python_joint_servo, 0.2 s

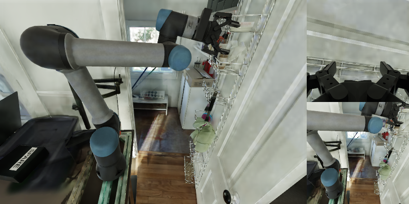R joints -171 -103 107 -171 -109 81, 529 142 604, 96 -17 -20, -23 -20 -95, 85. Camera 186 -380 650, 6 84 -54, 100 -6 2
arm.servo_j([-2.978, -1.797, 1.862, -2.993, -1.906, 1.406])
arm.gripper.move(0.085)

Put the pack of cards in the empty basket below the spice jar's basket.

arm.servo_j([-2.914, -1.769, 1.848, -3.156, -1.945, 1.523])
